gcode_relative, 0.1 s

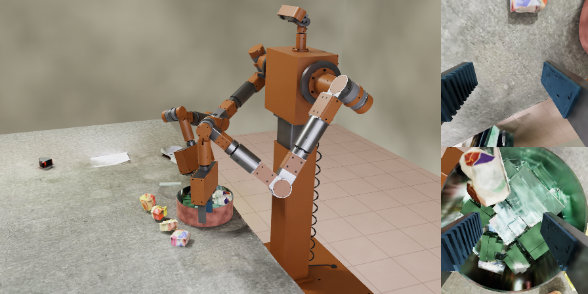R 431 80 122, -20 28 -94, 84 54 -2, 60. L 509 340 140, -1 0 -100, -57 -82 0, 65. Camera 941 1680 888, -32 -88 -34, -94 34 0

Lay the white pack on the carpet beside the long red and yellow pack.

T1 G91 G1 X-12.0 Y4.4 Z2.3 A0.5 B0.2 C3.7 S59.9
T2 G91 G1 X0.0 Y0.0 Z0.0 A0.0 B0.0 C0.0 S65.8
